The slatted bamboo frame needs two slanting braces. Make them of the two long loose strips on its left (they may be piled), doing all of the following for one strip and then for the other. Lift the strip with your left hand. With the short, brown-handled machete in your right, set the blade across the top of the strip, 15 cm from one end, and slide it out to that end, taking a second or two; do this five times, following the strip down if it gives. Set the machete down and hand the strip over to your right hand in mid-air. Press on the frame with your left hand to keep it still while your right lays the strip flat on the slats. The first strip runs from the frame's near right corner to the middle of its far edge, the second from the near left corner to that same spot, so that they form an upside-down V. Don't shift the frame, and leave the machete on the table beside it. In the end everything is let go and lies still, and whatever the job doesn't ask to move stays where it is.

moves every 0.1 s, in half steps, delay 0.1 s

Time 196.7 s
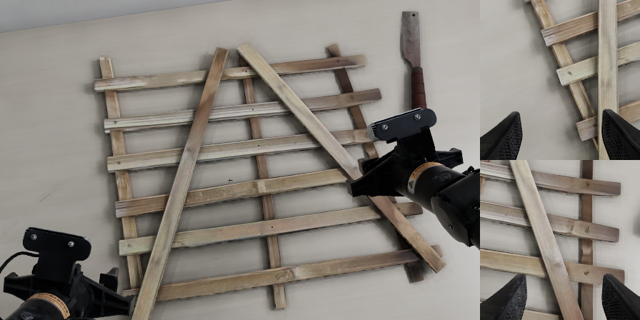C570 R553685318484582555596499529057 L446685277510587548598499481060

hold
hold
hold
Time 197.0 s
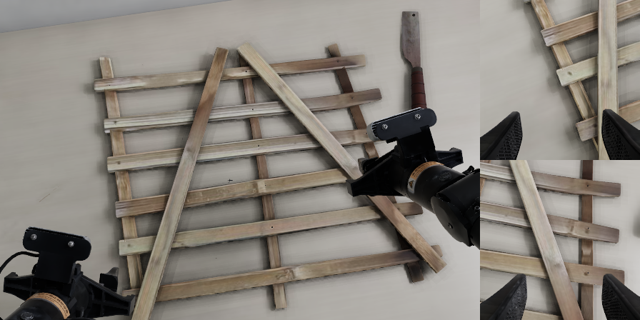C570 R553685319484582555596499529057 L446685277510587548598499481060

done
